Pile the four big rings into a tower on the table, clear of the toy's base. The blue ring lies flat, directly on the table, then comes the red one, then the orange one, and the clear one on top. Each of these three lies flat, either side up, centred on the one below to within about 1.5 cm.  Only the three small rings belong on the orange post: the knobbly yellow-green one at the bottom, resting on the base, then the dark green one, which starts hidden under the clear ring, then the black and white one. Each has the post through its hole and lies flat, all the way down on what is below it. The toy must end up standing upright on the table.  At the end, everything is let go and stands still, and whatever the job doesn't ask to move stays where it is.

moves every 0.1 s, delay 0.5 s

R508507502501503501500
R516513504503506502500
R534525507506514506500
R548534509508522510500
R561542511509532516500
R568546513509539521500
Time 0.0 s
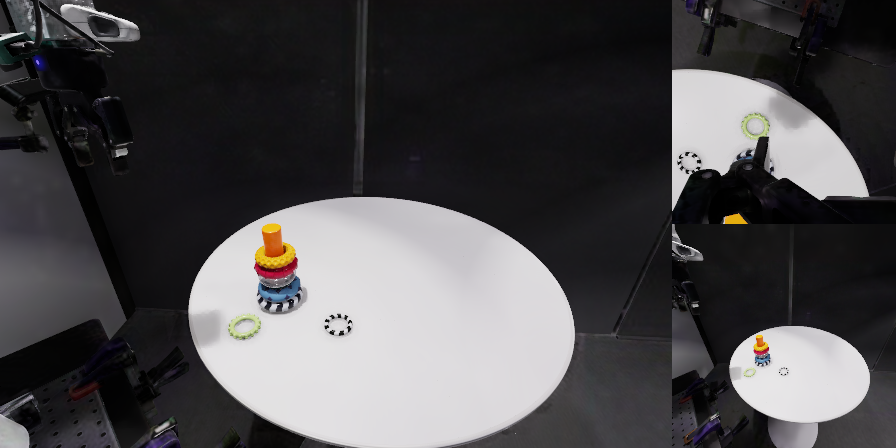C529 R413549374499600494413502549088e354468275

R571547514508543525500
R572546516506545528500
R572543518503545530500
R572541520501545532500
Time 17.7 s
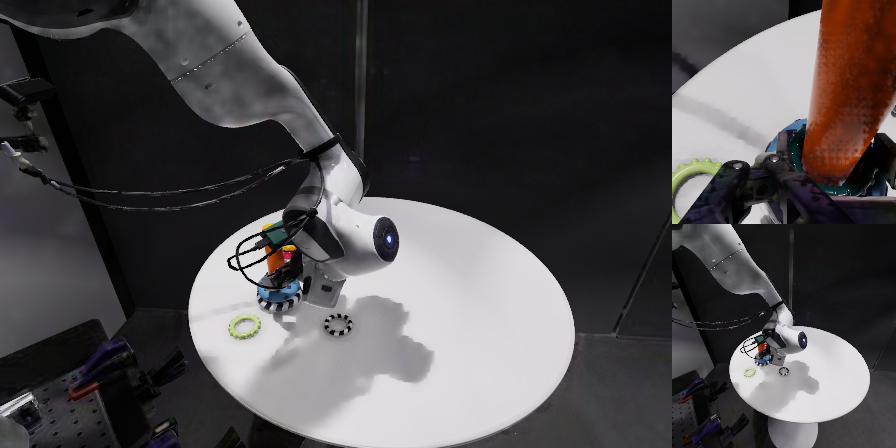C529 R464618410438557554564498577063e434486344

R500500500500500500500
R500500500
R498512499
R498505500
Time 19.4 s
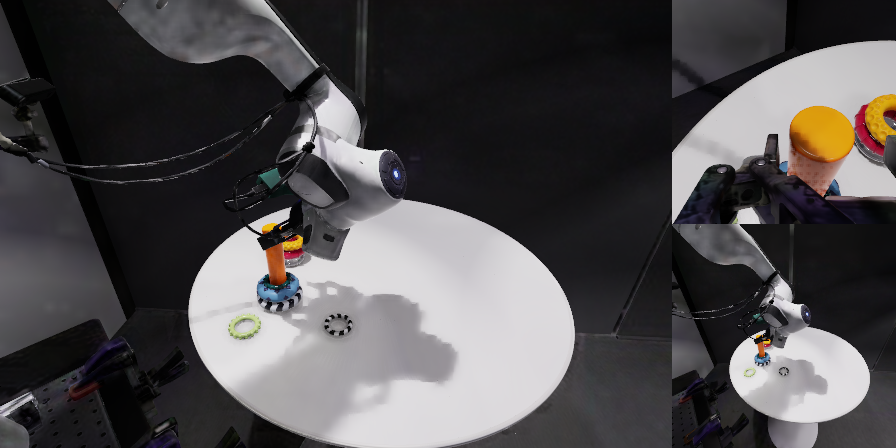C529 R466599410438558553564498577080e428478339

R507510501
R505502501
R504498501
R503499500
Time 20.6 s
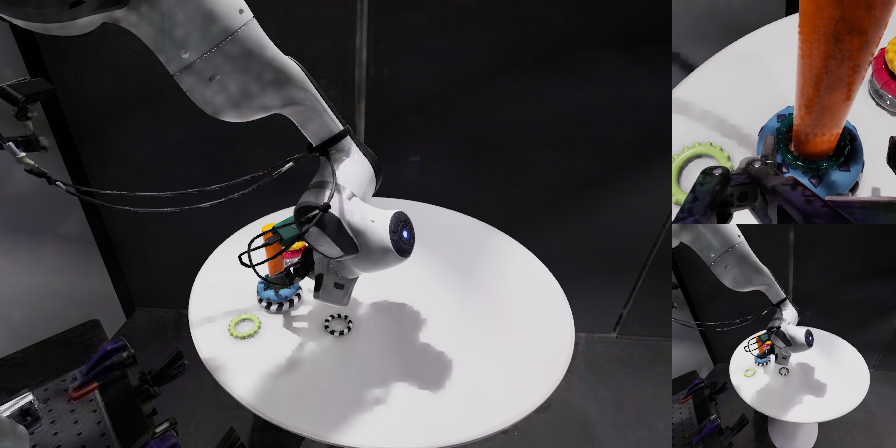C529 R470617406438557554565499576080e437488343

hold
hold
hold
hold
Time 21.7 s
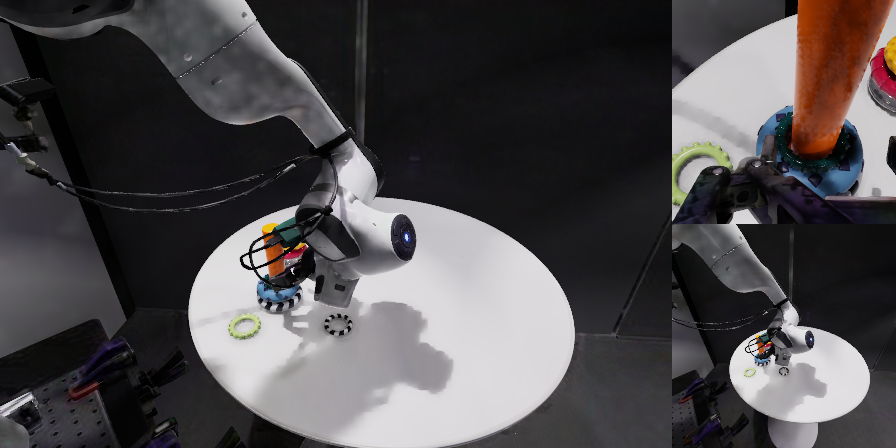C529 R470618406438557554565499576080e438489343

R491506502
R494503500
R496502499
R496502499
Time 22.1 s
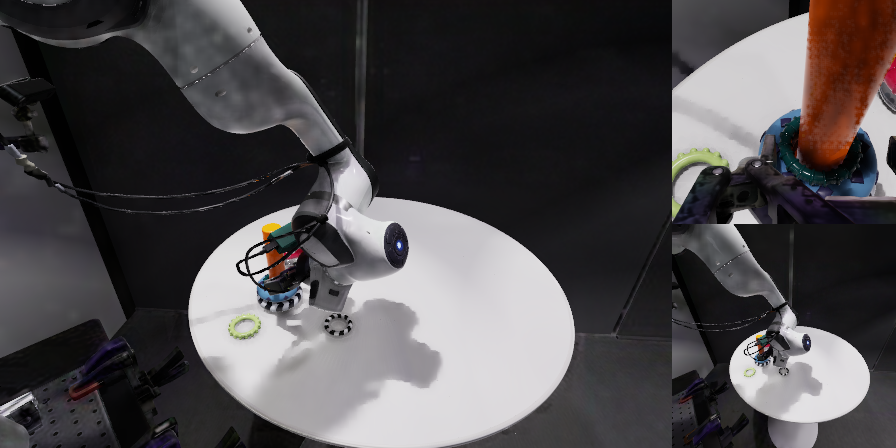C529 R466622409436555554564499577080e439491344

R496502499
R495501499499501499469
R496501499499501499469
R497500499499501499470
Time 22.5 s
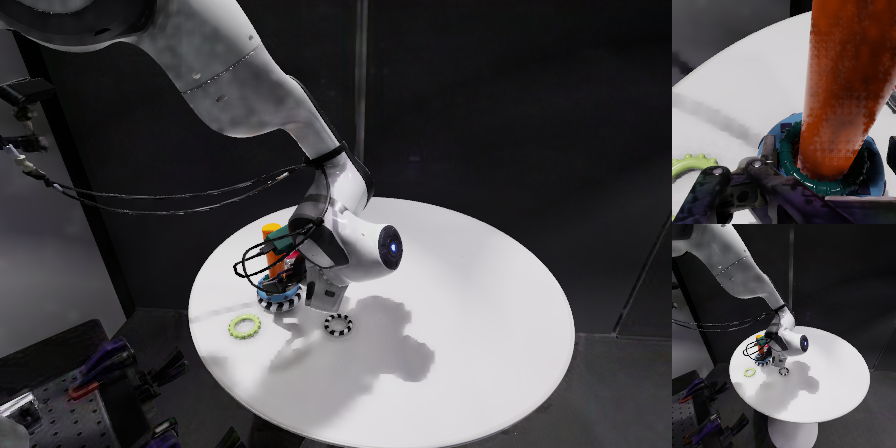C529 R464623410436555554564499577080e439492345

R497504498498500498485
R497503497498500499485
R498503497499500499485
R498503497
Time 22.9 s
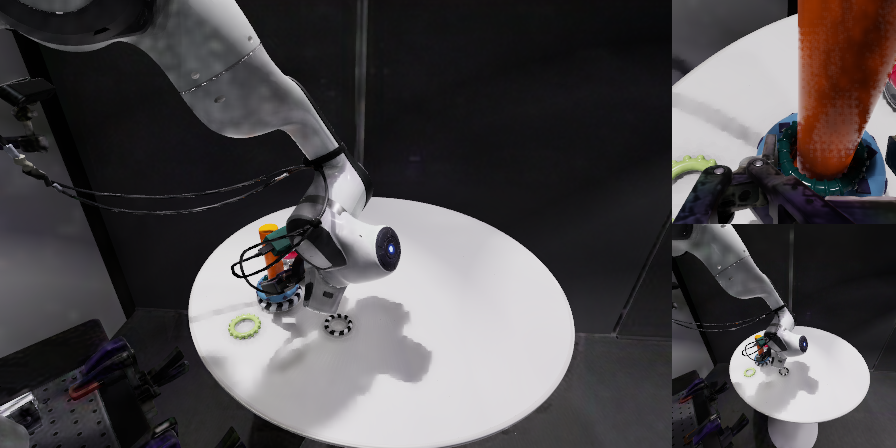C529 R464623410437555555565499576064e438491345

R499503497
R499503497
R499503497
R499503497
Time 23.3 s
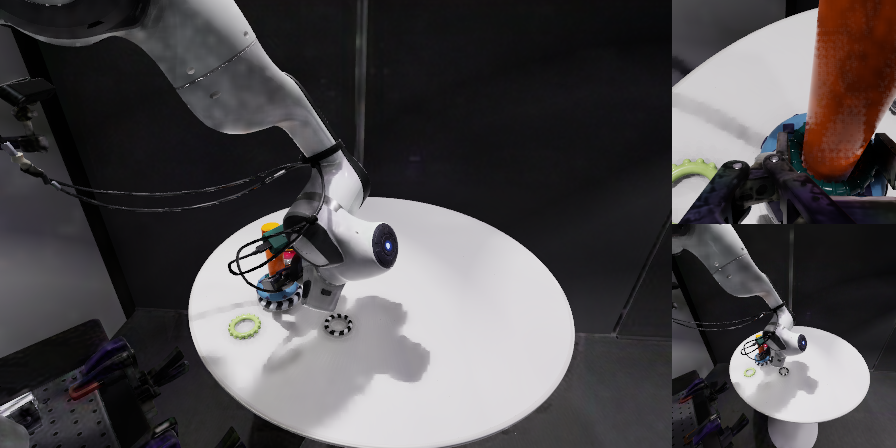C529 R464623410438556554565499576064e437490345

R499503497
R499503497
R499503497
R499503497
R497498494
R495493490
R495483490
R496473492
R499458496
R501445499
R502433501
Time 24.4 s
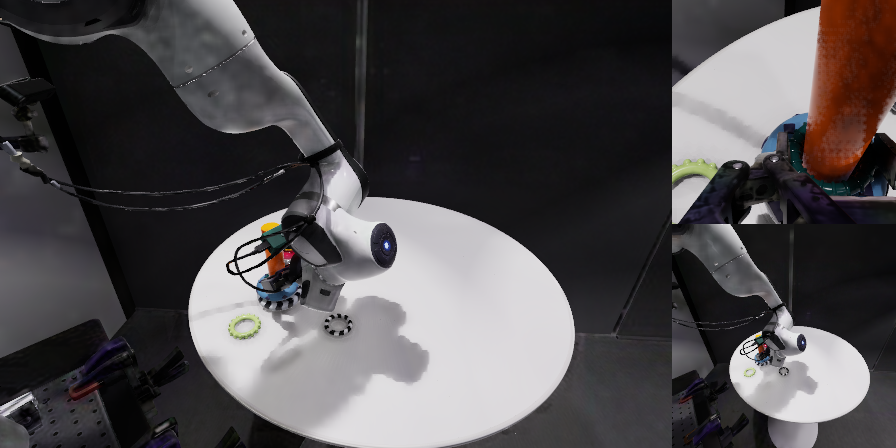C529 R463623410438557555565499576063e437489345

R501426500498498502490
R500423499498498503490
R499423497498499503490
R500424497498499503490
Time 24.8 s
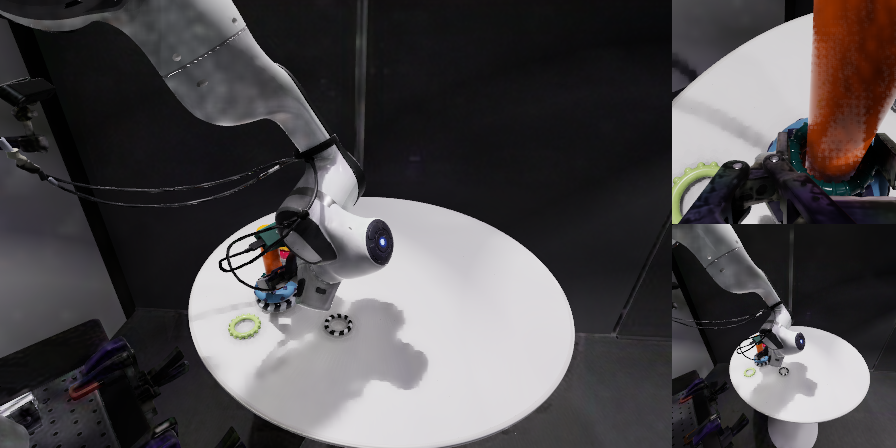C529 R463616409440557555566497575063e433484342

R501425496498499503490
R511433498497498502490
R521442500497498502490
R539465503497498502490
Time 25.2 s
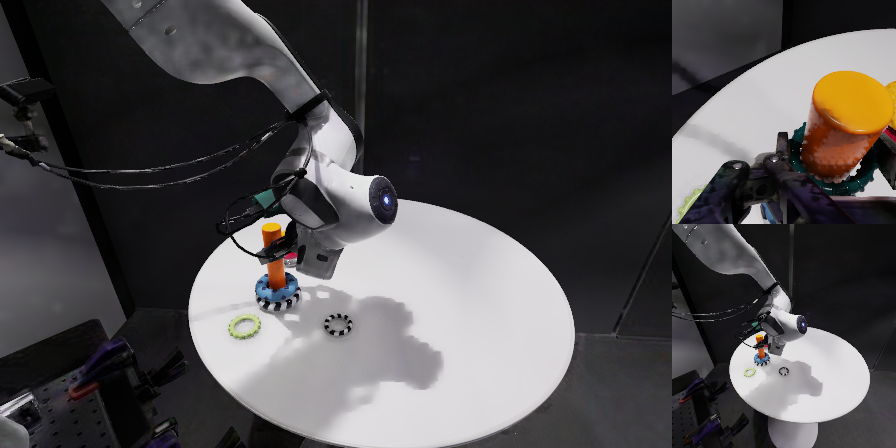C529 R464597410439557555566497575063e426475337

R553485507497498503490
R562516509497498503490
R567542510497497504490
R559566508496496505490
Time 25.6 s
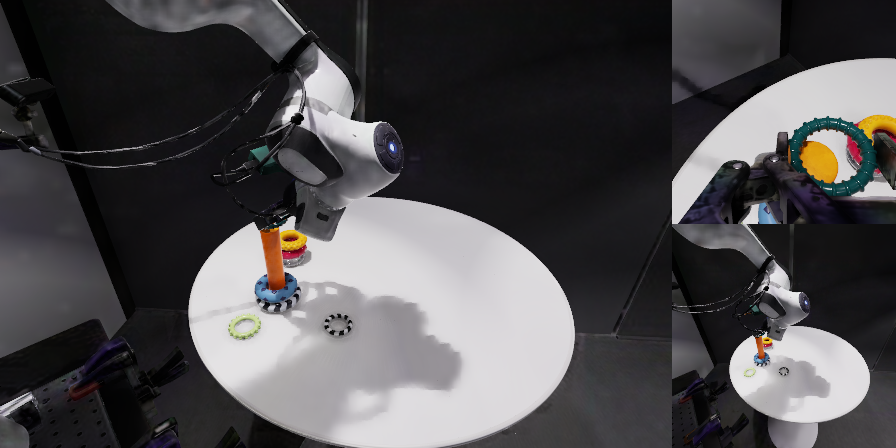C529 R465582411440557556566496575063e422471334

R551579507497495505490
R536584505498495505490
R525583504500495504490
R516574503501496503490
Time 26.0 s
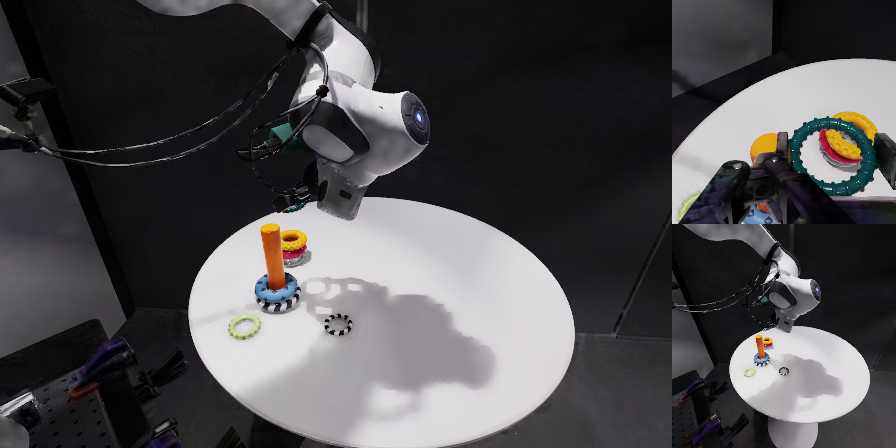C529 R480584414442559556567496574063e428478337

R511566503502498502490
R510548504503499502490
R510533505503499502490
R513519506504500502490
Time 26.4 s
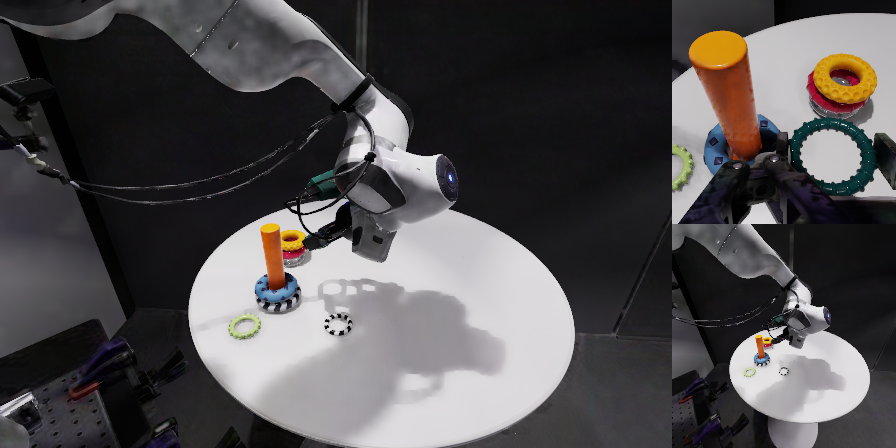C529 R487608414439559553565500576063e440493343

R514512507504500502490
R515508507504501502490
R514508507504501502490
R513504506504501502490
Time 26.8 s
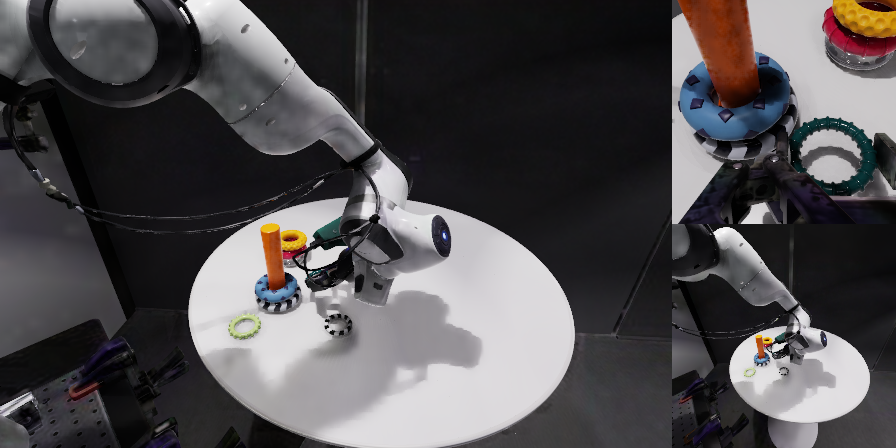C529 R486631413437560550563502578063e447507347

R512499506504501503490
R512499505503501502490
R512499505503501502490
R512499505503501502490
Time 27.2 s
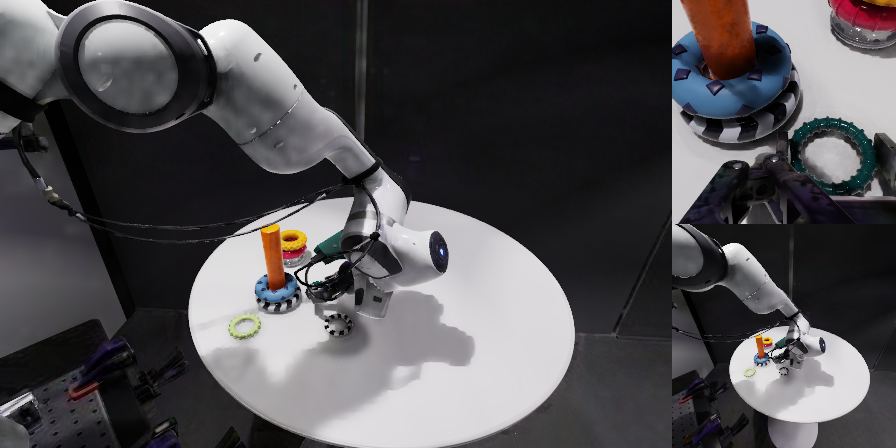C529 R487635413437560550563502578063e448511348

R512499505503501502490
R511499504503500502517
R510499504502500501517
R509499503501500500517
R504497503500499500508
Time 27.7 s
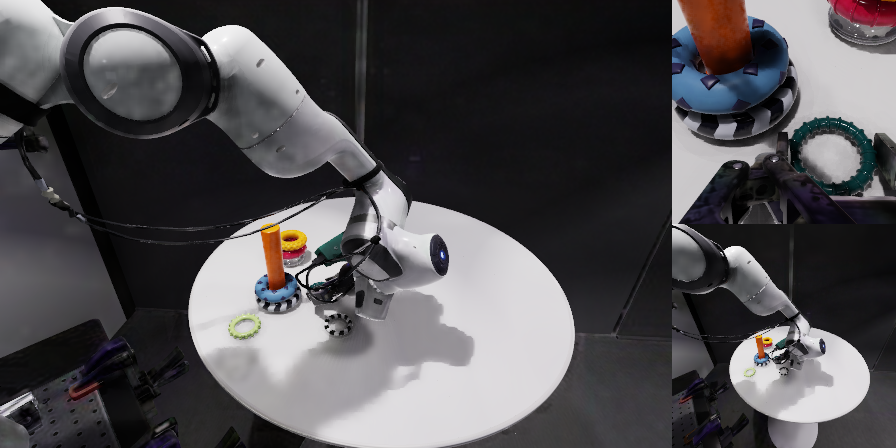C529 R487635414437559550563501577063e449512347

R500493503
R498493502
R497494499
R496496497
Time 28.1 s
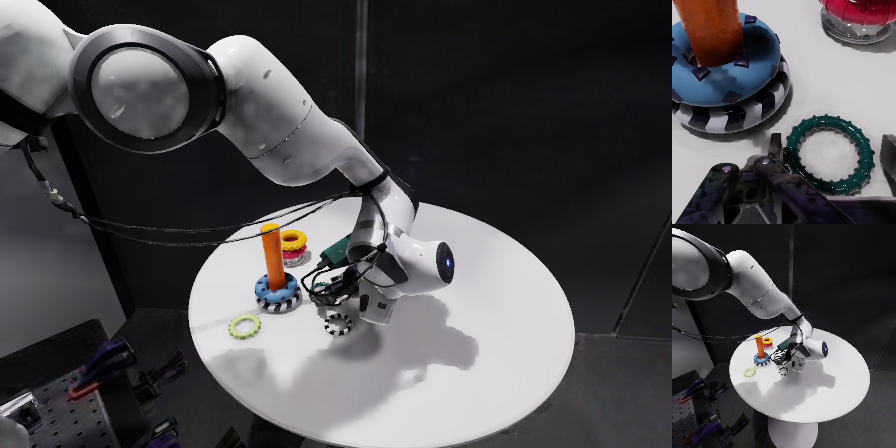C529 R490637414437557553564500577080e451515346

R496497496
R497497496
R498497497
R498497498
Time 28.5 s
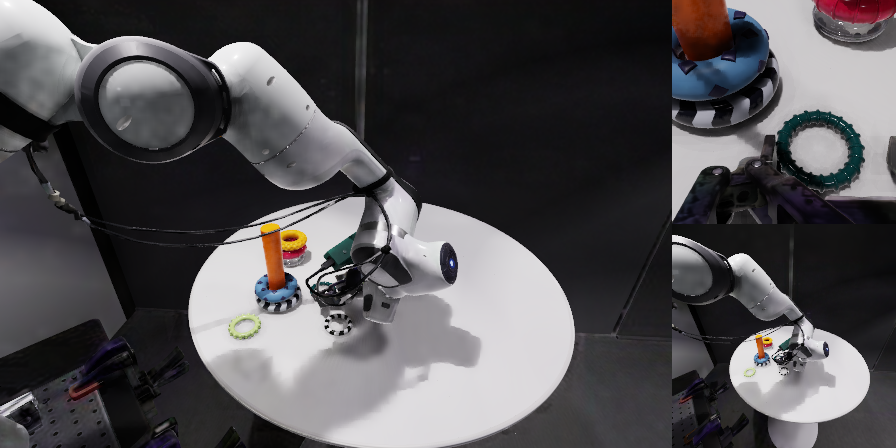C529 R491636416437556553564499577080e451516346

R498497498
R498498498
R497500498
R497501498
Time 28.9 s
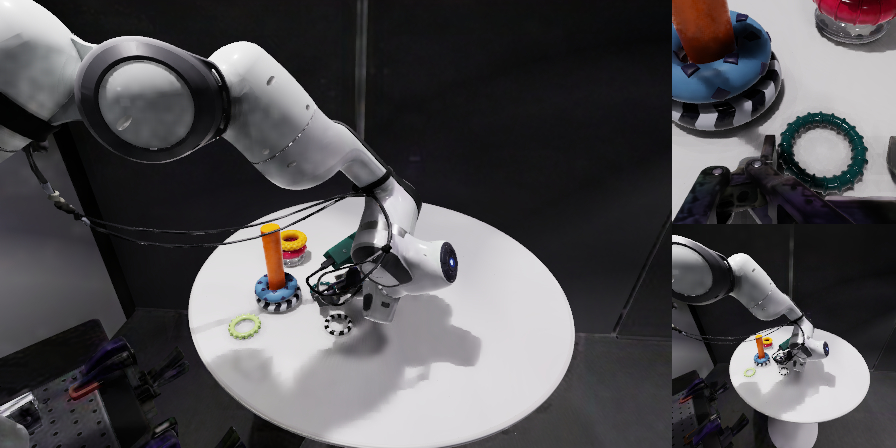C529 R490636415436557552563500577080e451516346

R497501498
R499501499
hold
hold
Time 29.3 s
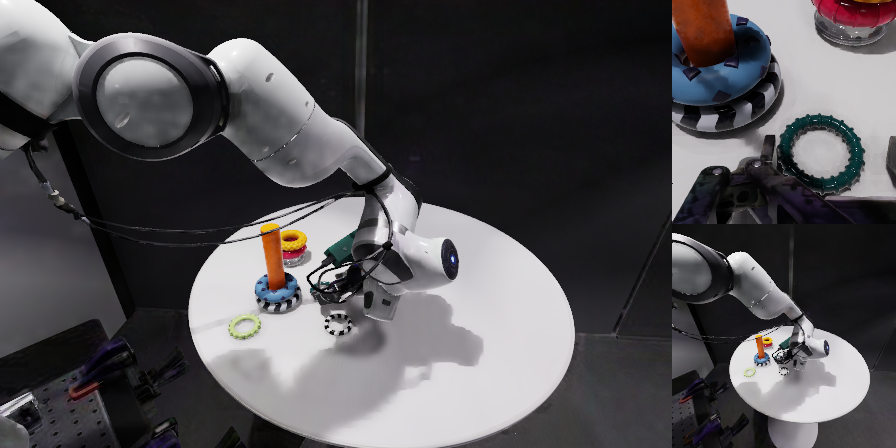C529 R490635415436557552563500577080e451516346

hold
hold
hold
hold
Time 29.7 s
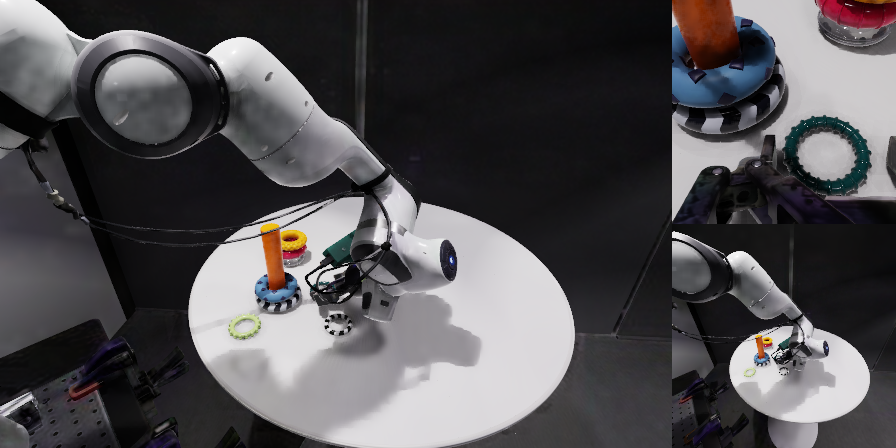C529 R489635415436557552563501578080e451515346

R507494495502499498500
R514488489504498496500
R511481480515490487500
R506475473525482479500
R491475468534474471500
R480477468540470466500
R470480472540468464460
R473485482530476472460
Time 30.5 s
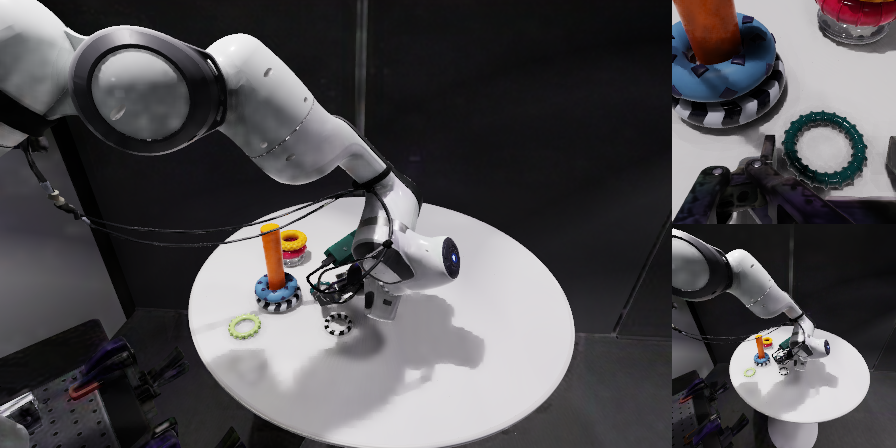C529 R492633413437558552561495579080e450513345

R471486484531475471460
R469487486531475469475
R467488485534472466490
R469488487529478471500
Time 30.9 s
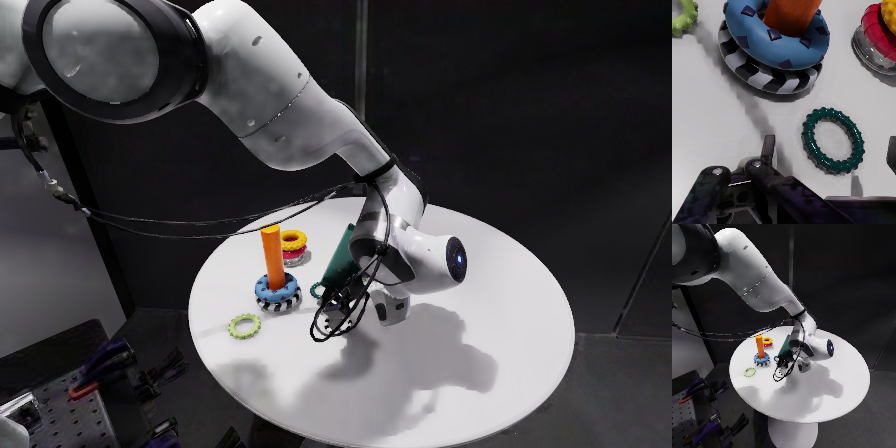C529 R490628404441559555527451583079e449504340

R473487490524484478500
R485488496516492486500
R494490501510497493500
R502492505506500496500
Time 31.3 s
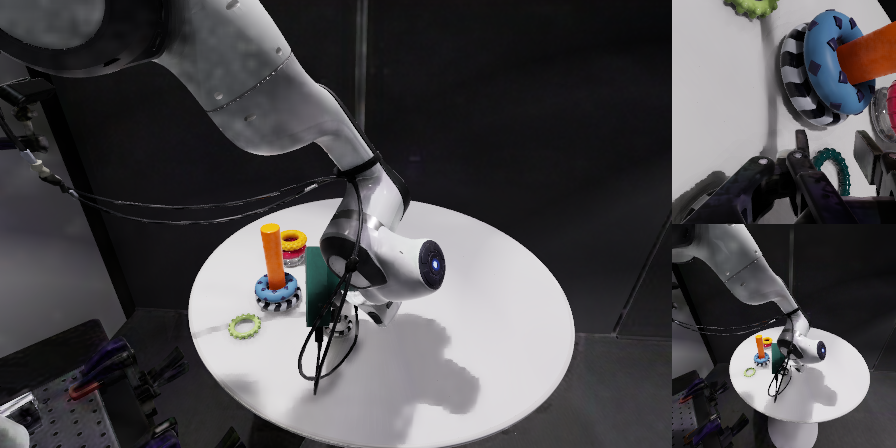C529 R481627398444561556484426566037e445494335

R506494508505502498500
R507495508505502498500
R506495508504502499500
R506496506504502499500
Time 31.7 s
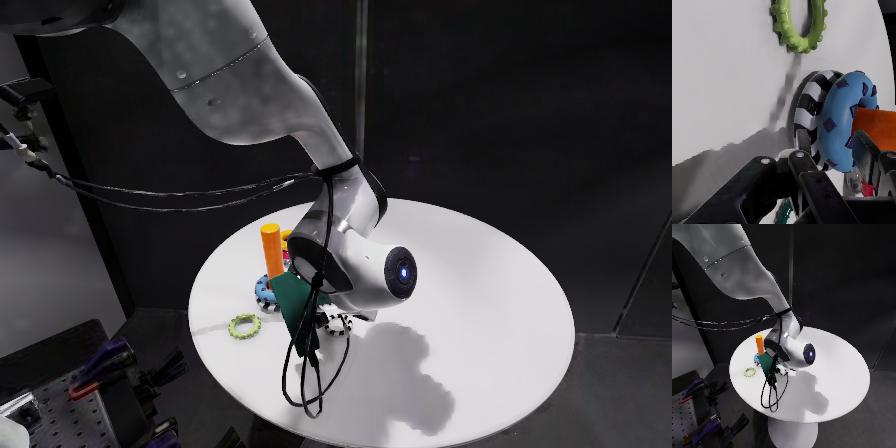C529 R473625394446562557462421549037e442488332

R505497504502502500500
R503498502
R502500501
R501500502
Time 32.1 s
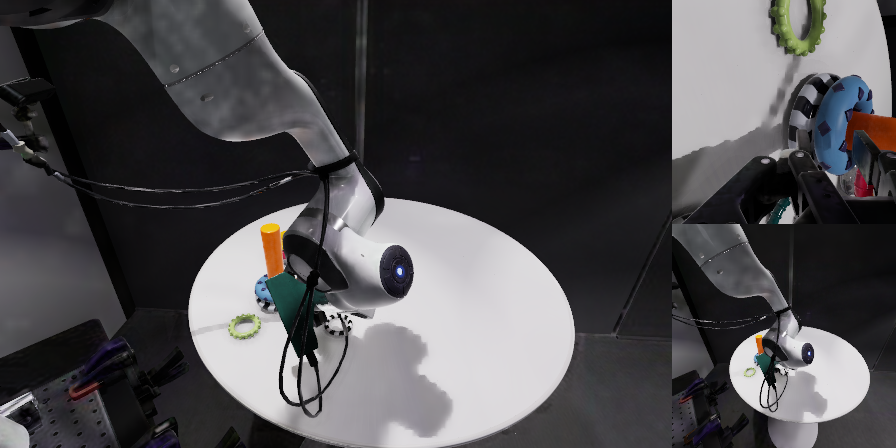C529 R473624395447561558461421547037e442487331

hold
hold
hold
hold
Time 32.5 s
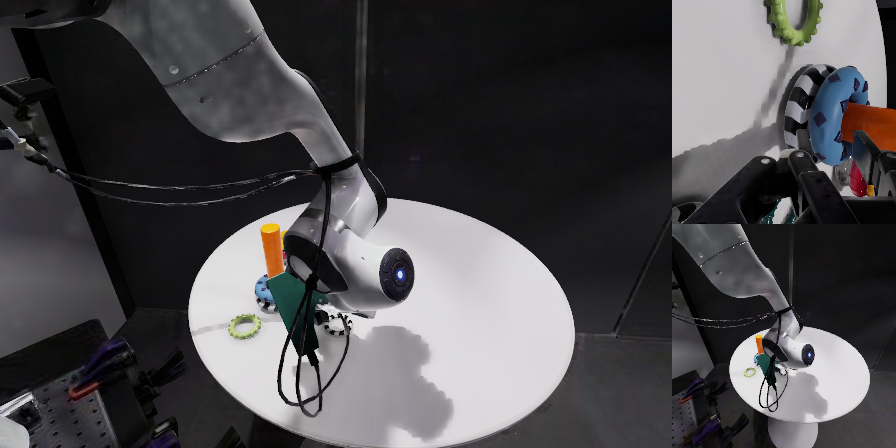C529 R474623395448560561461420546037e442487330

hold
R498504504
R496508508
R492511511
